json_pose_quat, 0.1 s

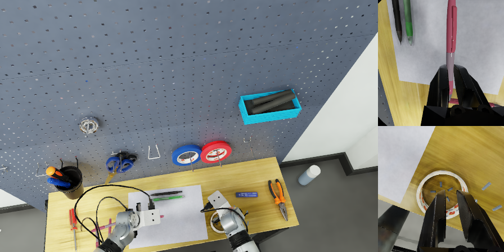R 286 -176 52, 25 10 -96, 54 -84 5, 14. L 285 117 54, 21 -18 -96, -98 -10 -20, 9. Camera 73 -33 1132, 49 -3 -87, -5 -100 1
{"right": {"position": [0.286, -0.176, 0.052], "rotation": [0.014, -0.950, -0.281, -0.133], "gripper": 0.014}, "left": {"position": [0.285, 0.117, 0.054], "rotation": [0.004, -0.729, 0.670, -0.142], "gripper": 0.009}}

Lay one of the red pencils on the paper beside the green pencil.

{"right": {"position": [0.282, -0.173, 0.048], "rotation": [0.016, -0.950, -0.289, -0.116], "gripper": 0.015}, "left": {"position": [0.305, 0.088, 0.049], "rotation": [0.023, -0.721, 0.674, -0.158], "gripper": 0.000}}
